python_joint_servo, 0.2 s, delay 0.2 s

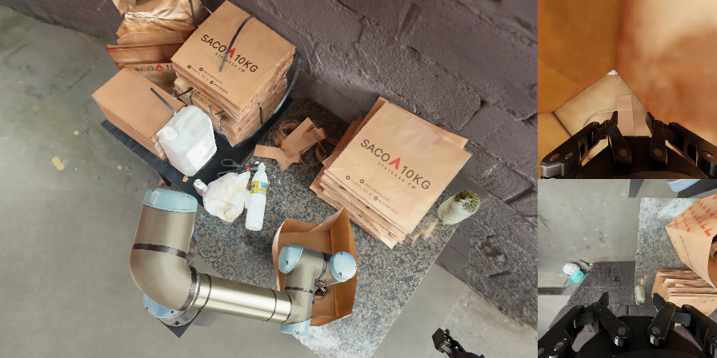R joints 44 -128 111 -96 -69 -41, 376 -366 432, 50 0 -87, 0 100 0, 88. L joints 31 -81 118 -109 -94 -59, 298 29 76, -22 24 -94, 0 97 25, 58. Camera 102 -7 1499, 27 22 -94, 63 -78 0
right.servo_j([0.769, -2.226, 1.932, -1.674, -1.211, -0.714])
right.gripper.move(0.088)
left.servo_j([0.538, -1.413, 2.052, -1.894, -1.644, -1.037])
left.gripper.move(0.058)

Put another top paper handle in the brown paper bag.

left.servo_j([0.535, -1.425, 2.041, -1.867, -1.640, -1.042])
